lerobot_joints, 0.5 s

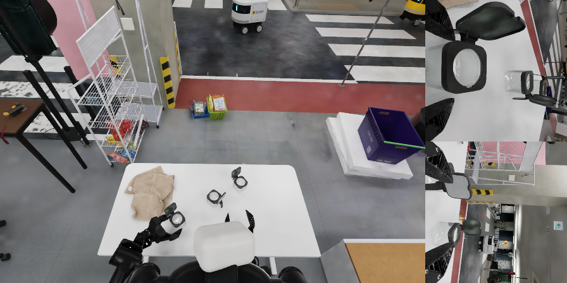R joints 32 -1 12 -113 10 -17 -1, 413 -109 158, 98 19 5, 18 -98 7, 92. L joints 28 36 6 -116 16 18 -36, 383 217 44, 60 -62 -50, -71 -70 0, 91. Camera -63 33 1251, 66 0 -75, 2 -100 2
{"right_j1.pos": 32.0, "right_j2.pos": -1.1, "right_j3.pos": 11.6, "right_j4.pos": -113.0, "right_j5.pos": 10.2, "right_j6.pos": -17.2, "right_j7.pos": -0.6, "right_grip.pos": 100, "left_j1.pos": 27.7, "left_j2.pos": 35.5, "left_j3.pos": 5.7, "left_j4.pos": -116.4, "left_j5.pos": 16.1, "left_j6.pos": 18.4, "left_j7.pos": -35.6, "left_grip.pos": 98}

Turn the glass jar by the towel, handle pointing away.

{"right_j1.pos": 32.0, "right_j2.pos": -1.1, "right_j3.pos": 11.6, "right_j4.pos": -113.0, "right_j5.pos": 10.2, "right_j6.pos": -17.2, "right_j7.pos": -0.6, "right_grip.pos": 100, "left_j1.pos": 26.0, "left_j2.pos": 35.4, "left_j3.pos": 4.5, "left_j4.pos": -115.1, "left_j5.pos": 15.7, "left_j6.pos": 18.5, "left_j7.pos": -35.6, "left_grip.pos": 67}
